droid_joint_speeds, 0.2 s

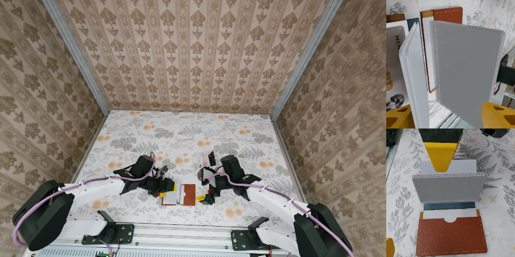R joints 27 67 29 -10 -45 -41, 176 -66 105, 3 85 -52, 100 -3 2, 92. L joints -38 75 29 -11 42 -47, 164 60 69, -4 -78 -62, 2 -62 78, 47. Camera -116 -40 837, 65 1 -76, 3 -100 1

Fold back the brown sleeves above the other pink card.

[0.00, 0.00, 0.00, 0.00, 0.00, 0.00, 0.00, 0.00, 0.02, 0.02, 0.00, 0.03, 0.03, 0.48]
